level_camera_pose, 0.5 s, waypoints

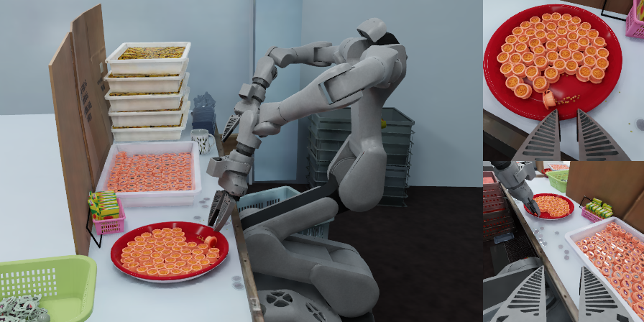R -31 645 1984, -39 69 -61, -89 -11 45, 64. L -82 781 1571, -37 91 -19, -51 -3 86, 31. Camera 833, 0 34 94, 100 0 0
R492661746461569439411489545064 L479695643463591481449497586031

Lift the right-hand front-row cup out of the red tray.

R492661746461569439411489545066 L479691633464588470437501578032
